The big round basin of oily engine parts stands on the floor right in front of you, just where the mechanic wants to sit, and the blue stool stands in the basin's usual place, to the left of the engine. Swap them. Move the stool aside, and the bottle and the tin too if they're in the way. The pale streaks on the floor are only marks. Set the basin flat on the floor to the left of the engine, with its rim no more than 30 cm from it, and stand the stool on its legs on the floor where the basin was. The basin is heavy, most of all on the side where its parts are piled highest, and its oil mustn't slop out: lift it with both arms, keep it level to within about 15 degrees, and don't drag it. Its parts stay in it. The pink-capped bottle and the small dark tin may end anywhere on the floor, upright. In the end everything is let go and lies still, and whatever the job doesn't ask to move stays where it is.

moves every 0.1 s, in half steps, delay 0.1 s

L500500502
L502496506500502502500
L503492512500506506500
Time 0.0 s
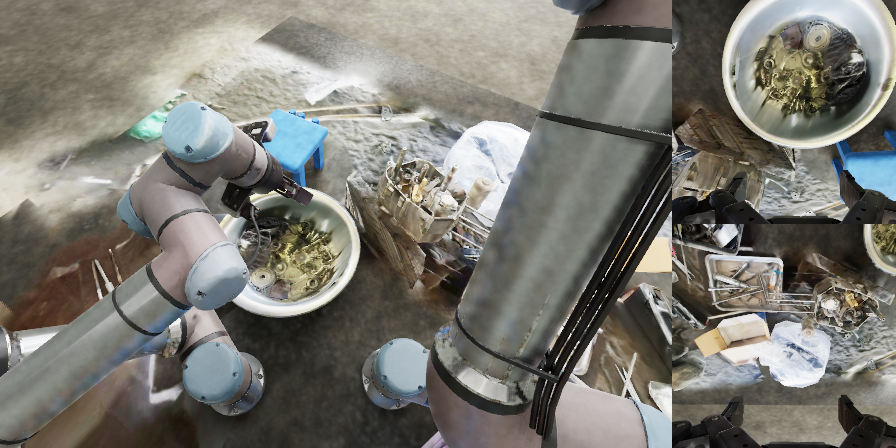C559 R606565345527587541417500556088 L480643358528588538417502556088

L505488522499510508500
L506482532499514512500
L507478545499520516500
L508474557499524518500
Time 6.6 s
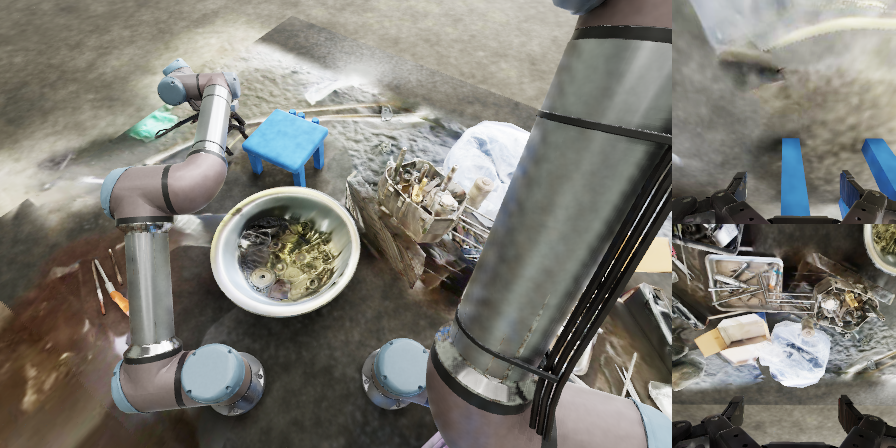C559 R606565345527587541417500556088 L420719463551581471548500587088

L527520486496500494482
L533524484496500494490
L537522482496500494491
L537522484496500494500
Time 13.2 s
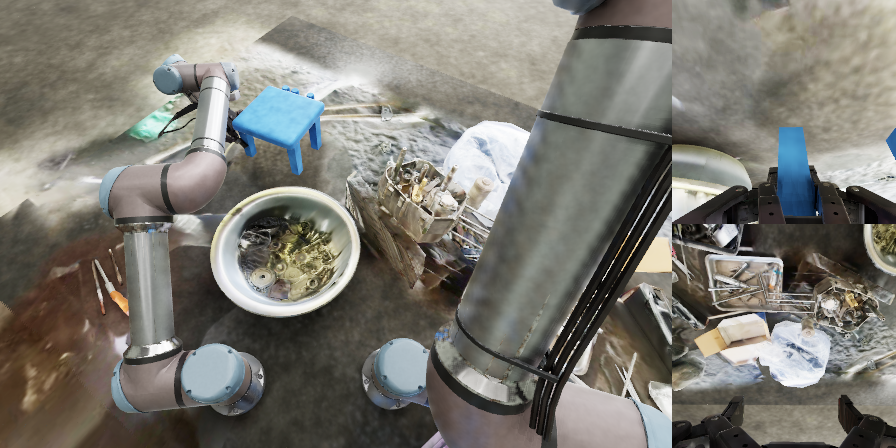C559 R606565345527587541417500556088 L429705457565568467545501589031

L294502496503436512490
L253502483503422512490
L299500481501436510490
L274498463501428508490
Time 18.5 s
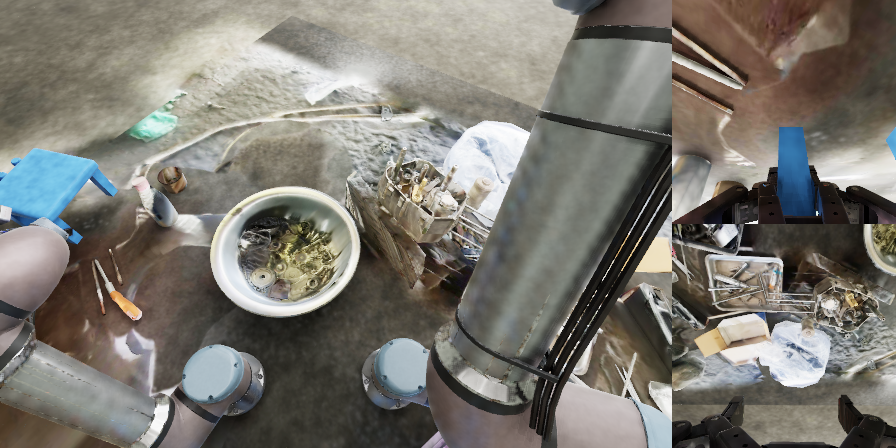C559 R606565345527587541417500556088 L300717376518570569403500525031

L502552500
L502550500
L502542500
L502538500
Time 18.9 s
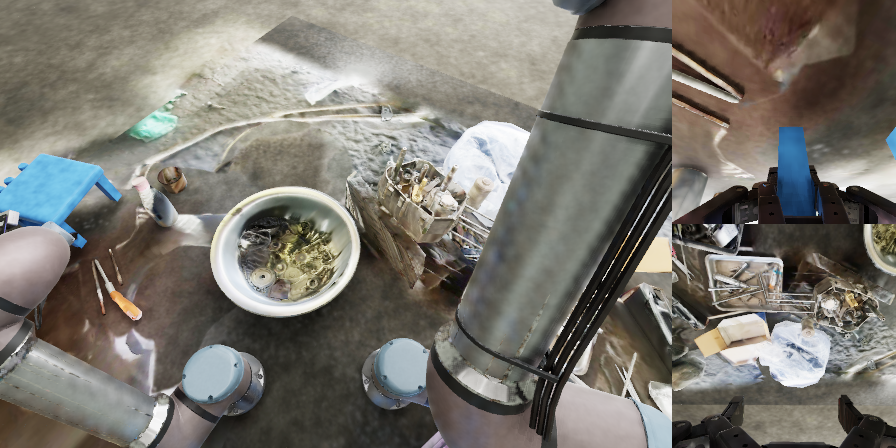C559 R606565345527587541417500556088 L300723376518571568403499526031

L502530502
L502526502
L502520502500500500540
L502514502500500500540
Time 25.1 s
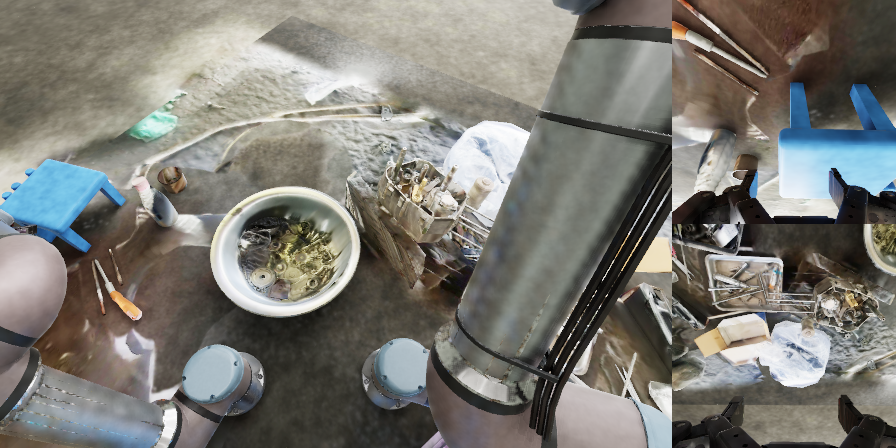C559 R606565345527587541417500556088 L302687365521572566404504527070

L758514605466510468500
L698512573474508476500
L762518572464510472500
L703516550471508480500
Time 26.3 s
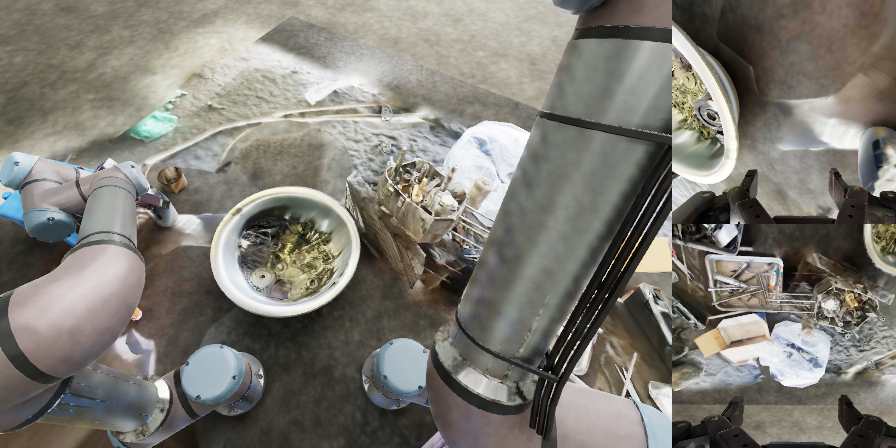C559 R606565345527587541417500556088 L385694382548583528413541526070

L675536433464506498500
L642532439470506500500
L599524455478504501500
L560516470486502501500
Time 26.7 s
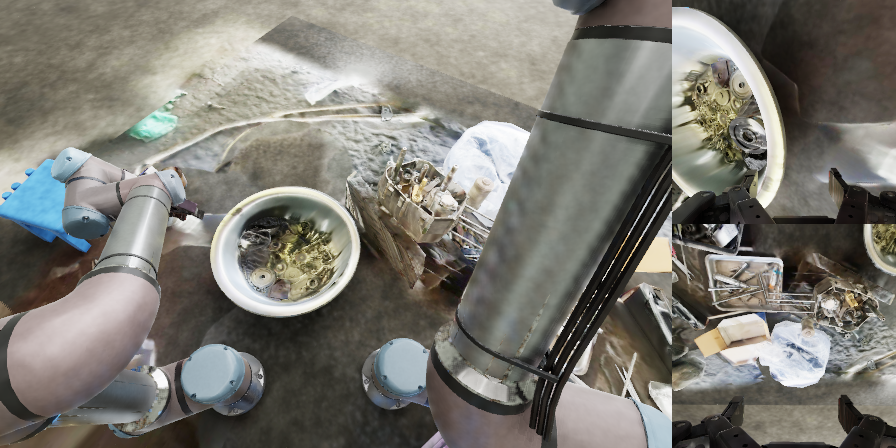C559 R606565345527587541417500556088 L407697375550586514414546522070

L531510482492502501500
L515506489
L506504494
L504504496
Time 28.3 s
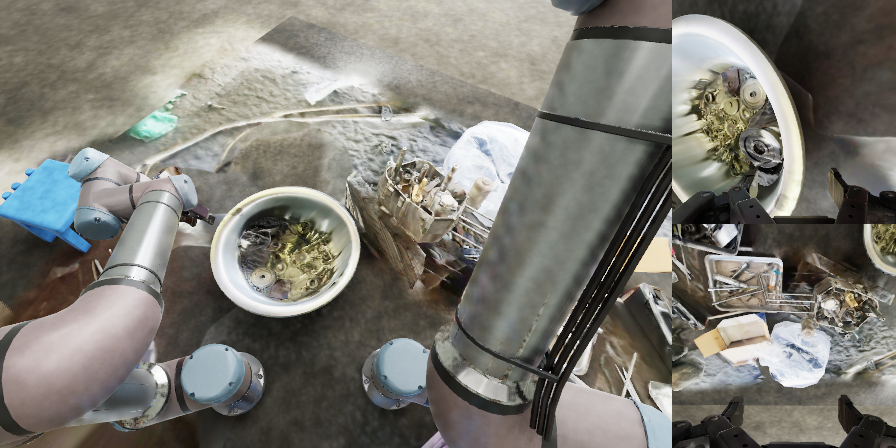C559 R606566346527587541417500556088 L413699372549587509414547521070

R443576566501488514500
R424600581501486518500
R406628592499484522500
R385652597498482526500
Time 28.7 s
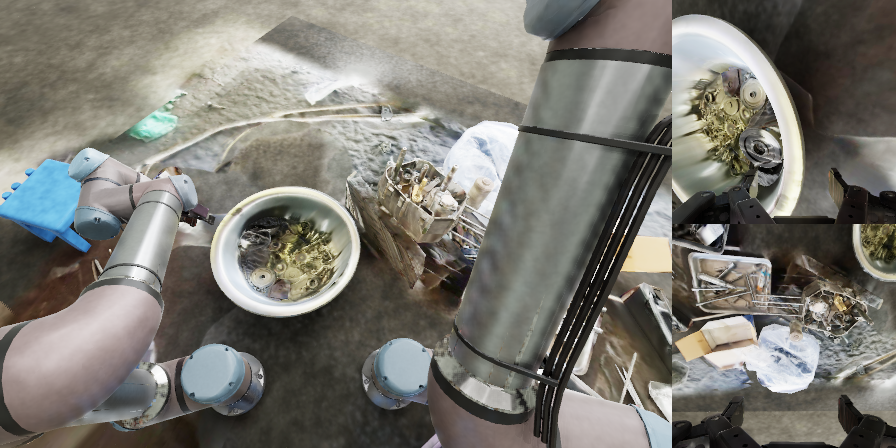C559 R600574353521588542415495552088 L413699372549587509414547520070

R367678595496480530500
R350702588494478532500
R379662564494482526500
R368678553492482526500
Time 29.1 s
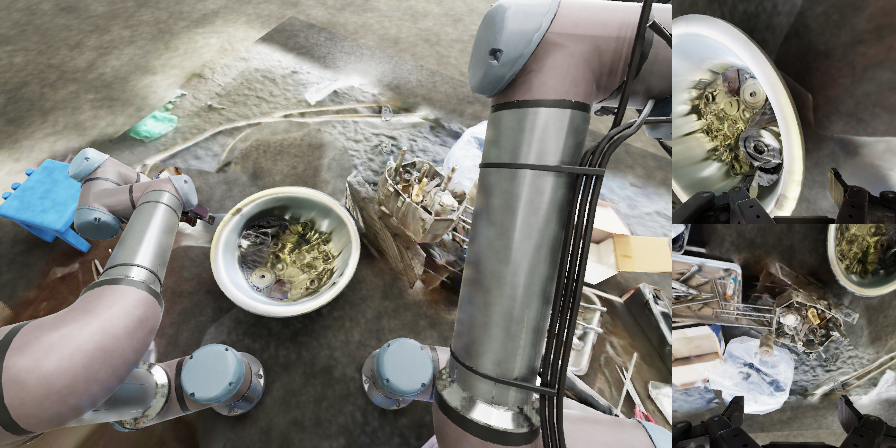C559 R585593365507590542412486546088 L413699372549587509414547521070

R357694539492480528500
R340726527490478529500
R371684515490482523500
R362702501488482525500
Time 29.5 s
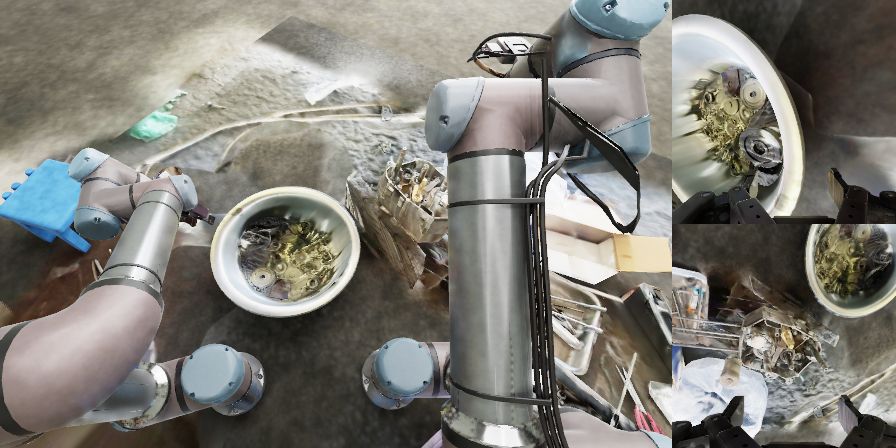C559 R569616370494592539411477539088 L413699372549587509414547521070

R359714483486482525500
R387672480489486521500
R378692466487484521500
R377704448484484523500
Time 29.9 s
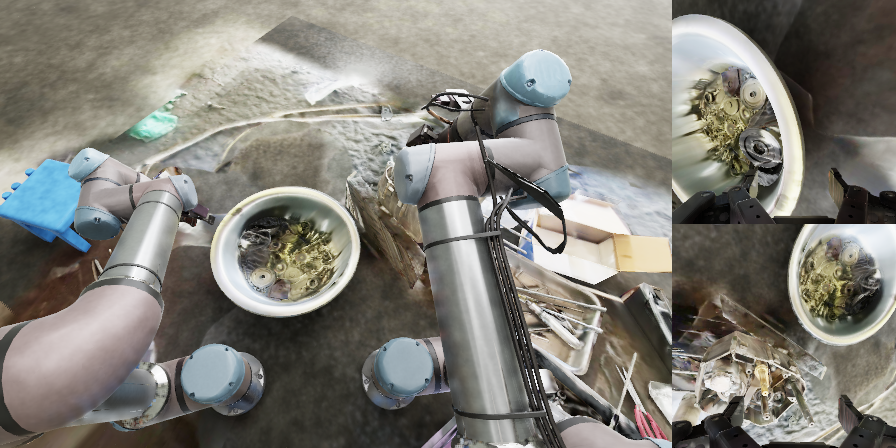C559 R553640370482592534411470534088 L413699372549587509414547521070

R372724431482482523500
R400680439487486519500
R405682427485486519500
R413678420485486517500
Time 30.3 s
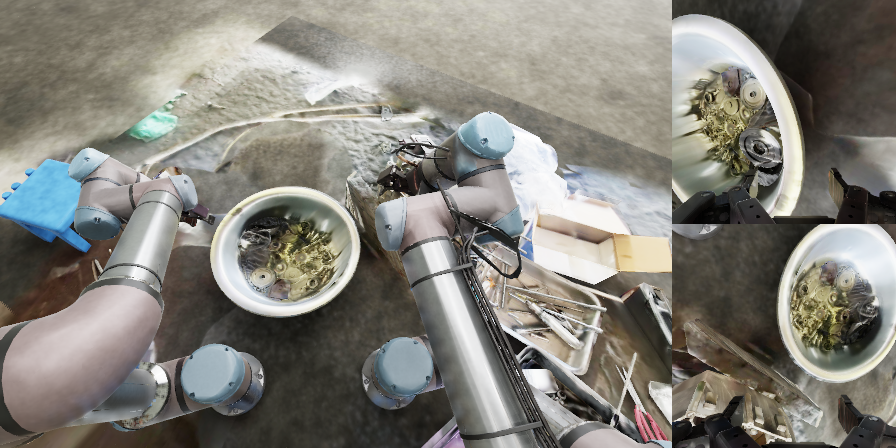C559 R539664363472592526412464530088 L413699372549587509414547521070

R418680410483486517500
R426674407483486515500
R438654412485488513500
R453626423487490511500
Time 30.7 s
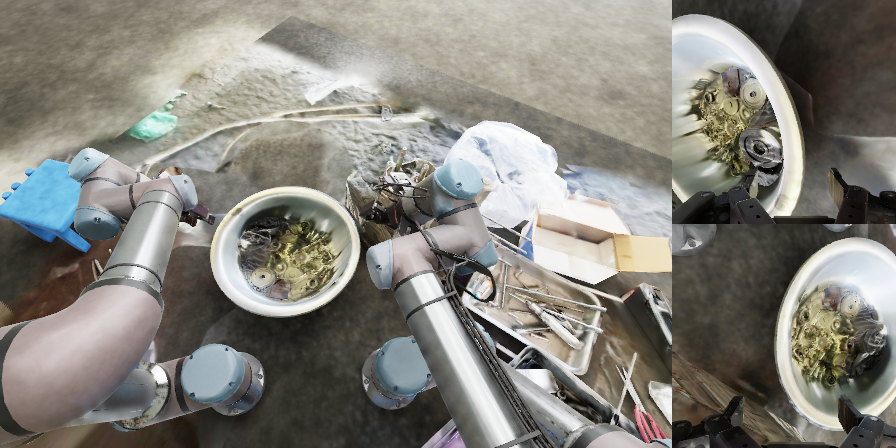C559 R529685354464591518413460528088 L413699372549587509414547521070

R468592442489492507500
R479560460494494506500
R487534477
R493518487
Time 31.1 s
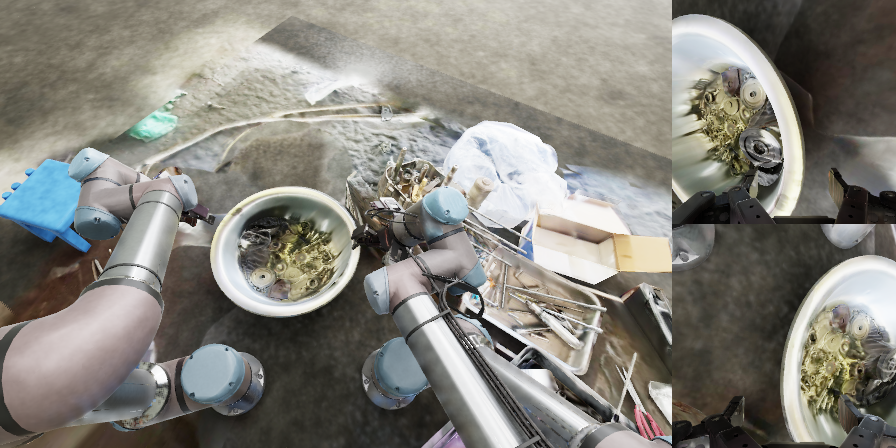C559 R525697346460591513413458526088 L413699372549587509414547521070

R496508494
R498504498
hold
hold
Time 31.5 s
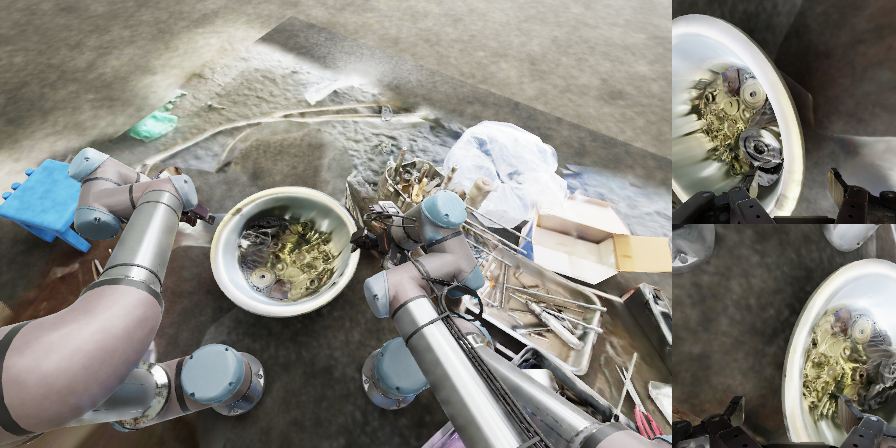C559 R524698345460591512413458526088 L413699372549587509414547521070

hold
R494512502500500500482 L506512500
R490522503500500500482 L510522503
R486532505500500500482 L516532503
R482538505 L520540503
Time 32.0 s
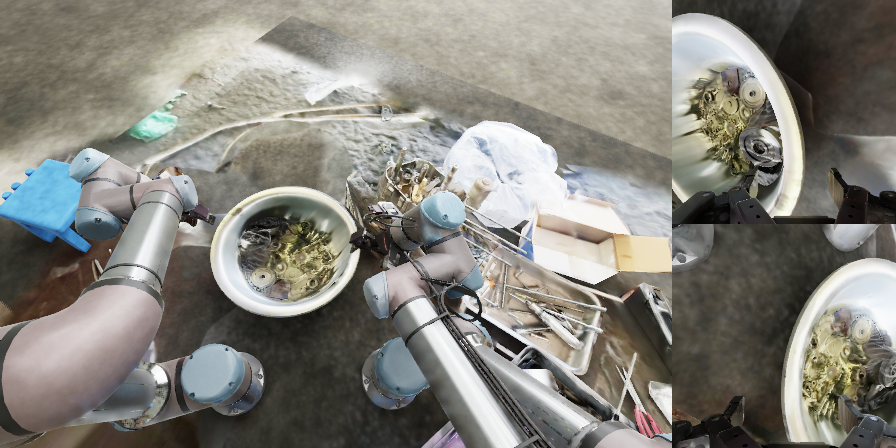C559 R523699345459591512413458526085 L413700372549587510414546521070

R482542507500500500489 L522544505
R480544507 L524544506
R480546507 L524546506
R480544507 L524544506
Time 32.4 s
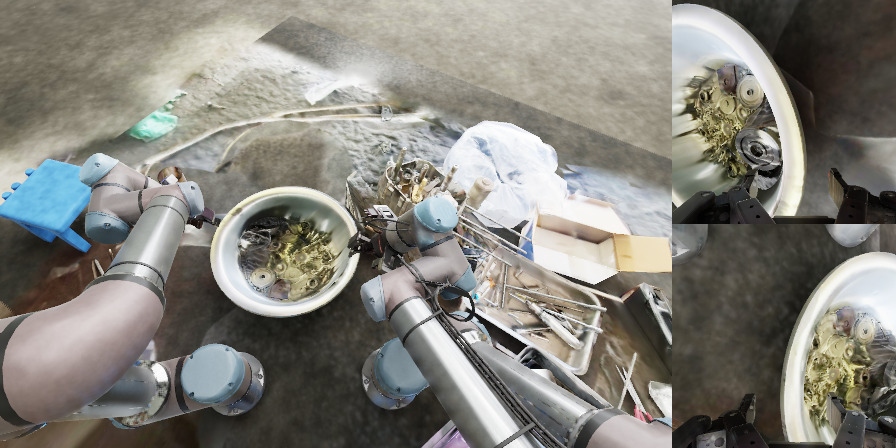C559 R521704346459590512413457526070 L415704373549587510414546521070

R482542507 L522542503
R482540507 L522540503
R484538507 L520538503
R484534507 L518536503
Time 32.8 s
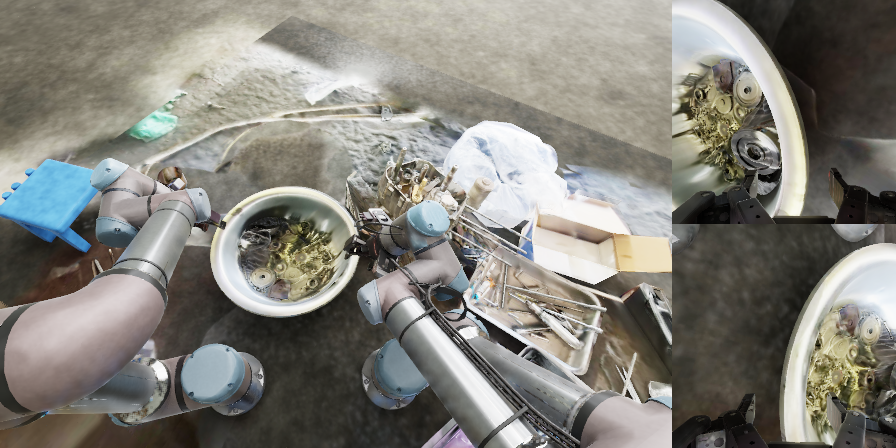C559 R519709347459590512413457526070 L418709373549587510414546521070

R486532505 L516534503
R488528505 L516532503
R488526503 L514528503
R490524503 L514526503
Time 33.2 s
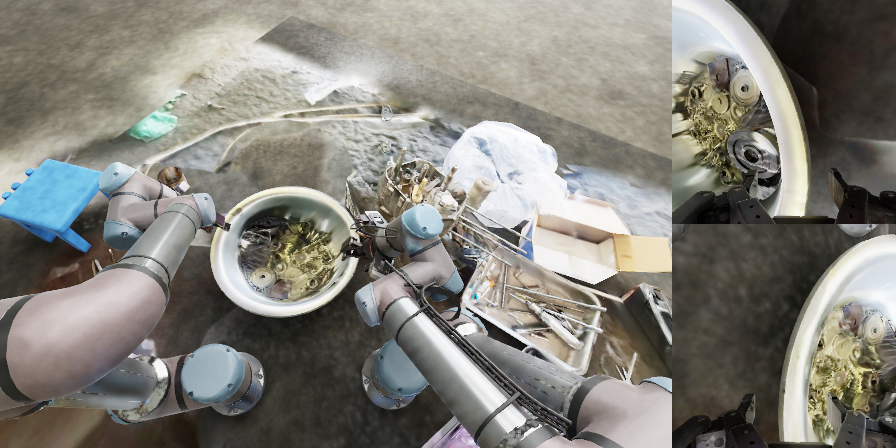C559 R517713347459590512413457526070 L420712374549587510414546521070

R490522503 L512524501
R492520503 L512522501
R492518503 L510520501
R494516504 L508518501
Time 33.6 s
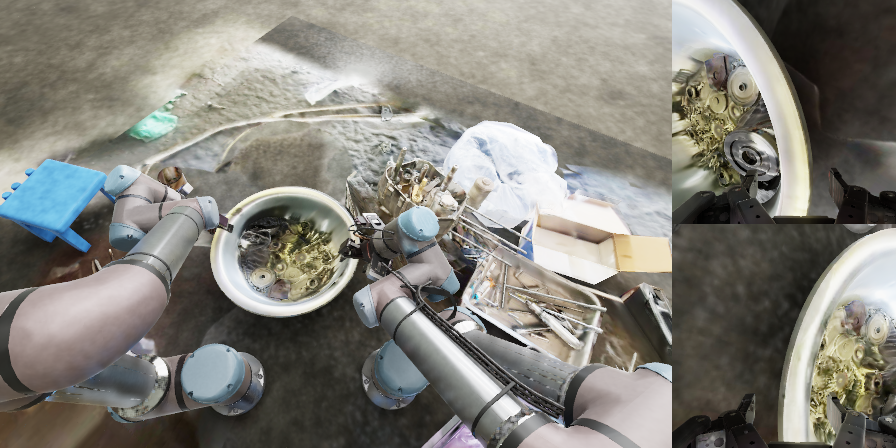C559 R516716348459590512413457526070 L421715375549587510414546521070

R494514504 L508516501
R494512502 L508516501
R494512502 L506514500
R496510502 L506514500
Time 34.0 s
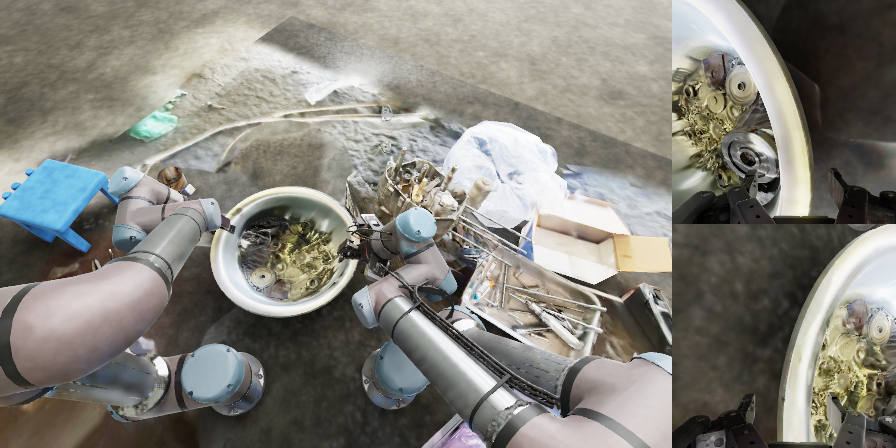C559 R515717348459590512413457526070 L422717375549587510414546521070

R496510502 L506512498
R496510502 L506512498
R496508502 L506512498
R498508502 L504510498
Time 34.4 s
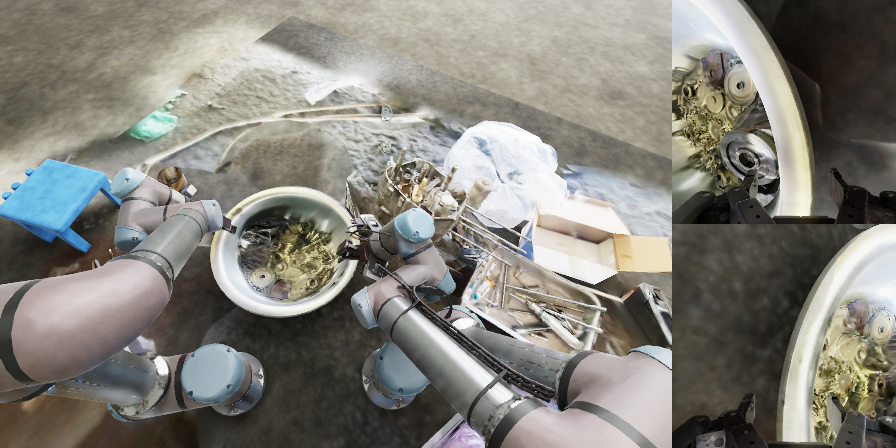C559 R514719348459590512413457526070 L423718375549587510414546521070

R498508502500502500478 L504510498500500498478
R498508502500502500478 L504510498500500498478
R498508502500500500478 L506510498500500500478
R496508500 L504510500
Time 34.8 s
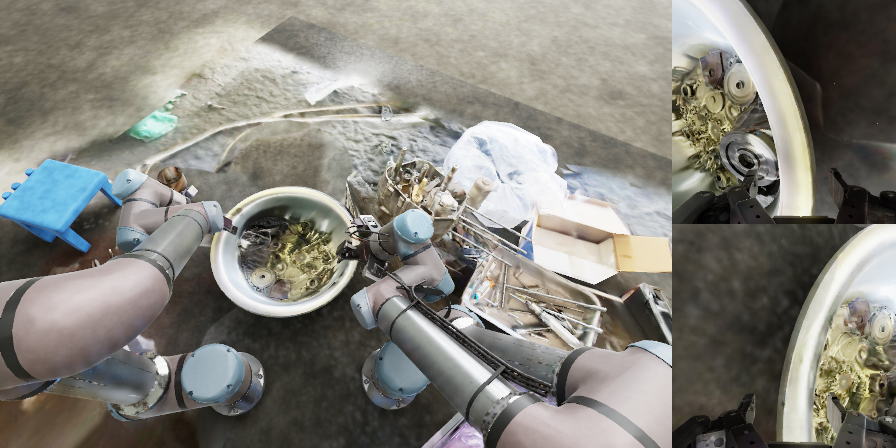C559 R514719349459590512413457526067 L423719375549586510414547521066

R498506500500500498485 L504508500498500500487
R498504500500500498460 L502508498498500500460
R500502500500500498460 L502506498498500500460
R500502500500500500460 L502504498500500500460
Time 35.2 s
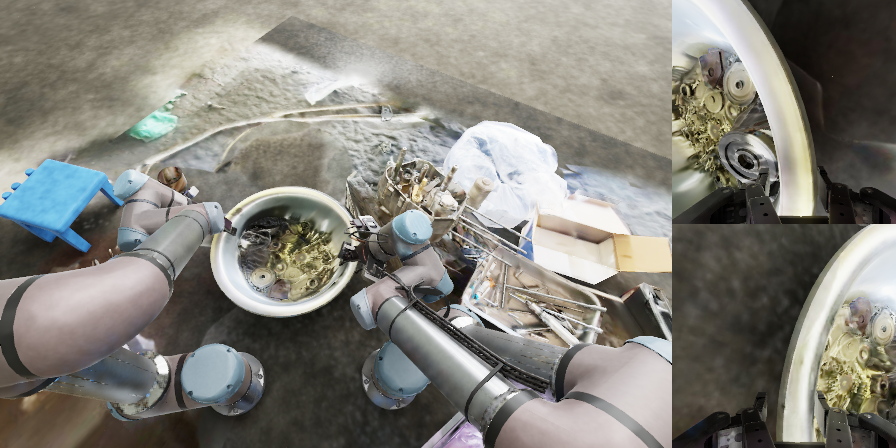C559 R514720349459591512413458526048 L423719375549586510414547521048

L502504498
R500500500500500500460 L502504498500500500461
R504506498498502498470 L502504498500500500470
R504504498498500498470 L502504498498500500470
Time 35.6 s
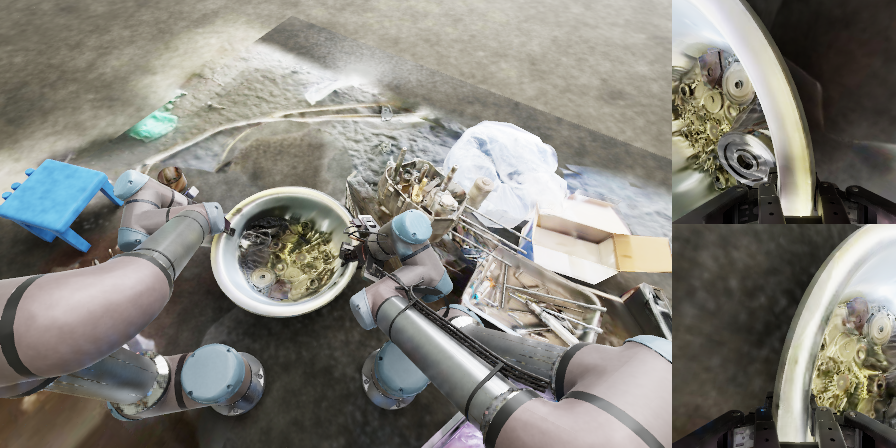C559 R513720349459590513413457526030 L423719375549586510414547521030

R504504498498502498470 L502504498498500500470
R504504498
R504506498
R504506498
R504504498
R504502498 L500500498
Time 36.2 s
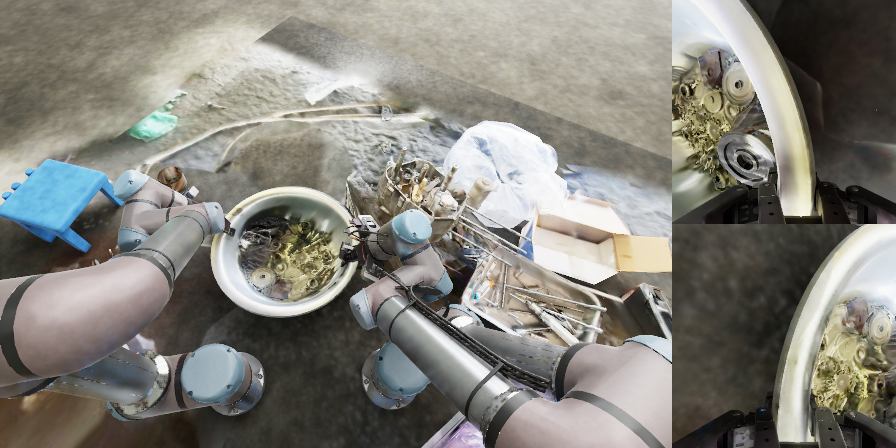C559 R513720349459590513414457526030 L423719375549586510414547521030

R504500498 L500498498
R504500498
R504500498
R504500498
hold
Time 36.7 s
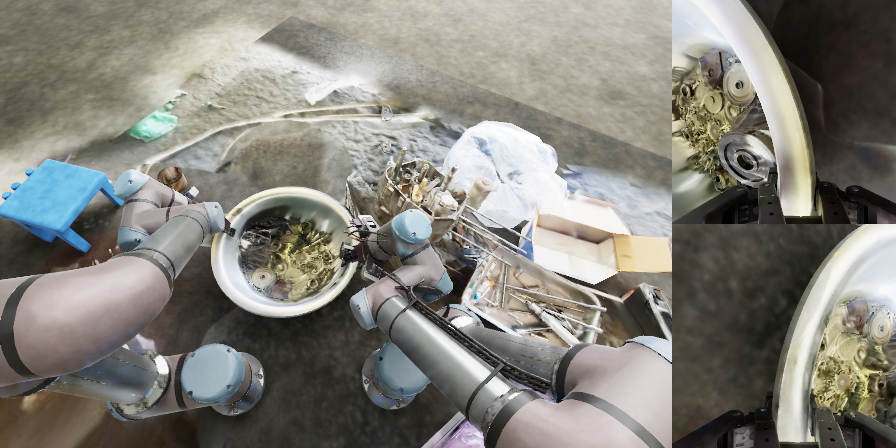C559 R513720349459590512413457526030 L424719375550586509414547520030

hold
L500498502
R502498500 L500496502
R502496500 L500494502
R502494502 L500492502
R502490502 L498488502
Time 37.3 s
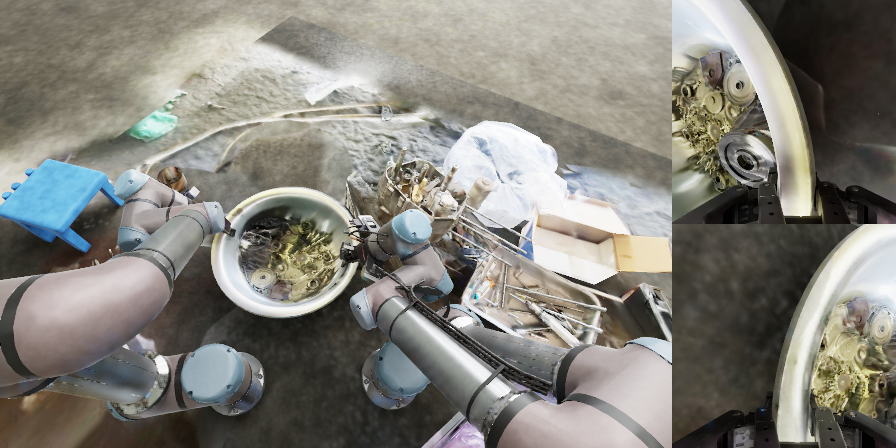C559 R513720348459591512413458527030 L424719374550586509414547520030

R502488502 L498486504
R502484504 L498482506
R502482504 L498480506
R500486504 L498482506
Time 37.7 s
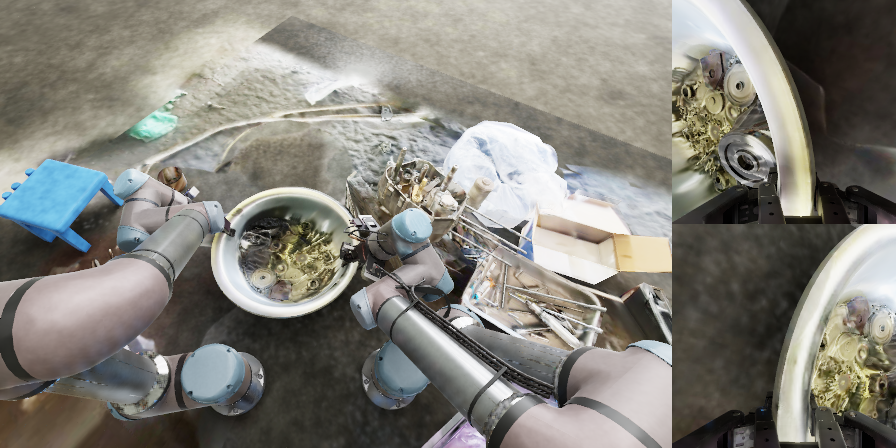C559 R514719348460591512413458527030 L424719374550586508414547520030

R500488504 L498486506
R500492502 L498490506
R500494502 L498492506
R500494502 L498492506
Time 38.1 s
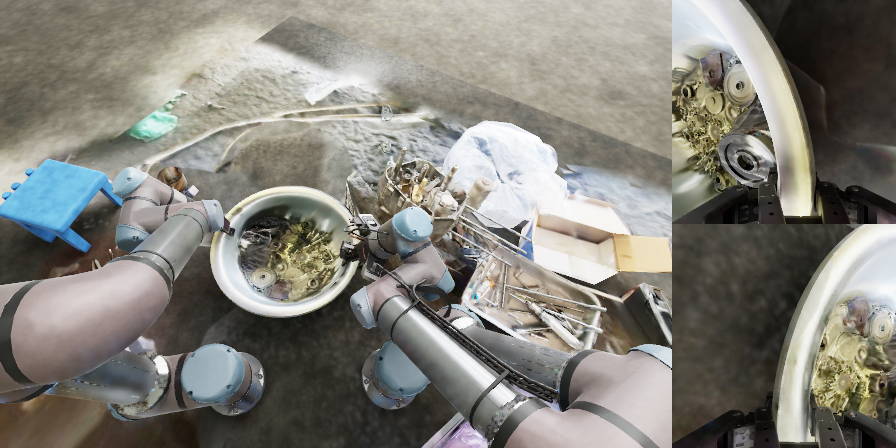C559 R514718348460591512413458527030 L424718374550586508414547520030

R502496504 L498492506
R502496504 L498492506
R502496504 L498494506
R502496504 L498494506
R500496502 L498494506
L498494506
L498494506
L498494506
L498494506
R500492504 L497488508
R500486504 L497482508
R499478508 L497474512
R497472512 L495468516
R495470520 L492466524
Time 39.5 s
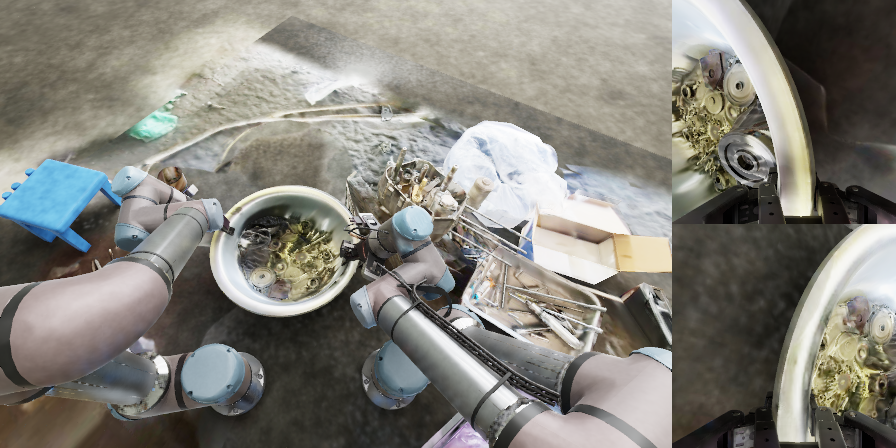C559 R514716348460591512413458527030 L424716374550587508414547520030

R492468526 L490466531
R484472531 L484470537
R480476535 L477474541
R474480534 L473478542
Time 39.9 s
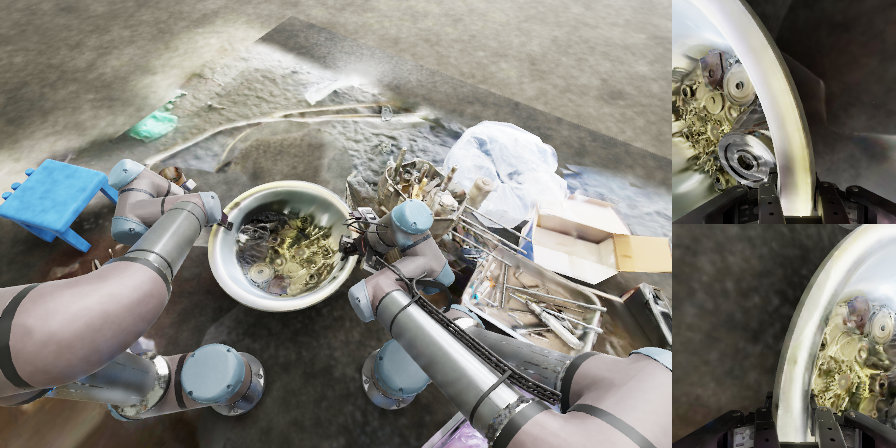C559 R513713351460591512413458527030 L423713377549587508414547520030

R472482536 L471480544
R470482536 L469480544
R474486530 L473484538
R474488532 L473486538
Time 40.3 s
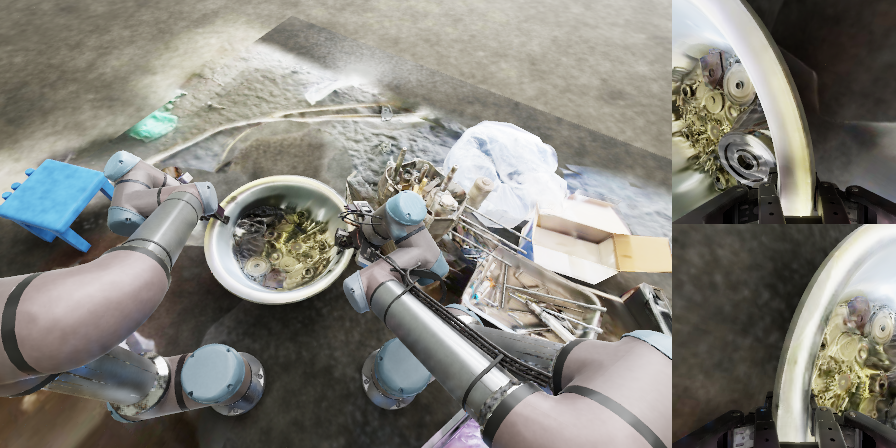C559 R510711355460591512413458527030 L420711381550587508414547520030

R474490534 L473488540502502500490
R474492536502502500490 L473490544
R473492540 L473490546
R473494540 L473492548
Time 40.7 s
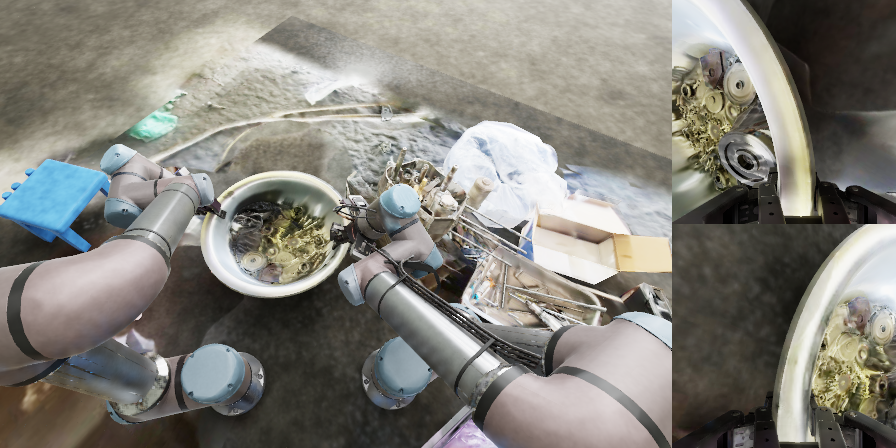C559 R507711358460591512413458527030 L417710386550586508414547521030

R473494542 L473492548
R473494542 L473492548
R475494538 L475494542
R475494538 L475494542
